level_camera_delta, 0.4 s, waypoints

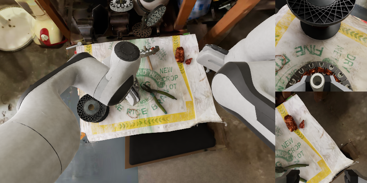R 278 525 172, 0 100 -1, 88 0 -48, 61. L -73 668 162, -16 98 -12, -60 -1 80, 12. Camera 753, 0 98 21, 100 0 0

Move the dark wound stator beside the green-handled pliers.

R500500500500500500502 L499504505501497498488
